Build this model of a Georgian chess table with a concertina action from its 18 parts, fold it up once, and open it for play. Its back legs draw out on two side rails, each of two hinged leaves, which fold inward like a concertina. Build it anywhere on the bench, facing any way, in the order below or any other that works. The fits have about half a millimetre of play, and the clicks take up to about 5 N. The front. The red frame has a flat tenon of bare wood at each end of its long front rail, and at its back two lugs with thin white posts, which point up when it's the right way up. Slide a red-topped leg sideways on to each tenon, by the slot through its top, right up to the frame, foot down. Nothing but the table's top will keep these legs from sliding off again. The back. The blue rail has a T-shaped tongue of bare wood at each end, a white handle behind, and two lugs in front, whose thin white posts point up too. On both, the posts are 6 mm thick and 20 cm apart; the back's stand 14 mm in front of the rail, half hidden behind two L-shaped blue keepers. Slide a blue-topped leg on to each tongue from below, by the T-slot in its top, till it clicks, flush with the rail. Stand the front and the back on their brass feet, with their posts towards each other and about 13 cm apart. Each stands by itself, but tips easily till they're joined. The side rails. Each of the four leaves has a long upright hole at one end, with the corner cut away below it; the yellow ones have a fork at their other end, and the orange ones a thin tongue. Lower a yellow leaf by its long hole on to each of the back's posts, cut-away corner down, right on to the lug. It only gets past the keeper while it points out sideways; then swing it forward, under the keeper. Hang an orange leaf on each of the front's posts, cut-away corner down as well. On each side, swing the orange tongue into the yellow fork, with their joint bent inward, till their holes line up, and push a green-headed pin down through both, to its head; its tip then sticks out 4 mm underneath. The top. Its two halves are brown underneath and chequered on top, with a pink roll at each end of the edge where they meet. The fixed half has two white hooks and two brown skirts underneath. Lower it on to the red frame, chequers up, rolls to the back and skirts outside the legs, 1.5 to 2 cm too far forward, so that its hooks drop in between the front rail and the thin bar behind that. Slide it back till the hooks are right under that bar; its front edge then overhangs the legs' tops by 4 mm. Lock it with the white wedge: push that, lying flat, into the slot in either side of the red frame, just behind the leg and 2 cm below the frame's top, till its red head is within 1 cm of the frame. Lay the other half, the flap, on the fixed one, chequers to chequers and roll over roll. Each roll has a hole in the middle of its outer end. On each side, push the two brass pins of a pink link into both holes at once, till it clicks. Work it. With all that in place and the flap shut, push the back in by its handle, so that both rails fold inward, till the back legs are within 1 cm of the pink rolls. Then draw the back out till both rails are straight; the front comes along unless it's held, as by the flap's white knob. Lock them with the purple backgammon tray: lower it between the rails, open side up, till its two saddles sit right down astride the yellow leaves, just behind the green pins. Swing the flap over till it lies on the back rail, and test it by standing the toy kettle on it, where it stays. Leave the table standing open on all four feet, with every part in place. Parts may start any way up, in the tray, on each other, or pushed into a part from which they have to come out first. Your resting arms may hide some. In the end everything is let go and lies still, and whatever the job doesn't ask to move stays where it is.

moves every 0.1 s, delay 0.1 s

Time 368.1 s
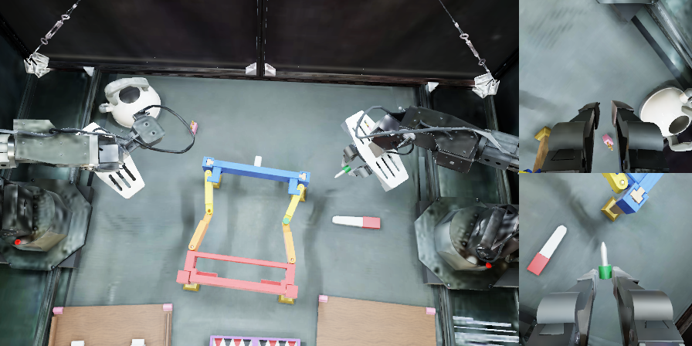C569 R550693329479598506446483583013 L432698330492596526436475573012

R492493506508489507490 L515510531510502492500
R491493506508488507490 L517510533510502491500
R491493505508489506490 L515509530509502493500
R491492504508489506490 L516508531509504492500
R490491505510488507490 L518507532510505491500
